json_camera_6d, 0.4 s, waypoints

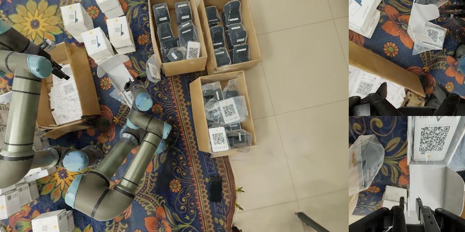R -248 -221 1039, -36 -52 77, -85 53 -4, 24. L -560 -216 894, 22 29 93, 67 65 -36, 88. Camera 1240, 0 -7 -100
{"right": {"position": [-0.248, -0.221, 1.039], "rotation": [0.385, 0.669, 0.635, -0.848, 0.529, -0.043], "gripper": 0.024}, "left": {"position": [-0.560, -0.216, 0.894], "rotation": [0.707, -0.705, 0.057, 0.674, 0.647, -0.358], "gripper": 0.088}}

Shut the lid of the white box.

{"right": {"position": [-0.243, -0.221, 1.035], "rotation": [0.366, 0.700, 0.613, -0.847, 0.524, -0.092], "gripper": 0.024}, "left": {"position": [-0.560, -0.216, 0.894], "rotation": [0.707, -0.705, 0.058, 0.674, 0.647, -0.358], "gripper": 0.087}}
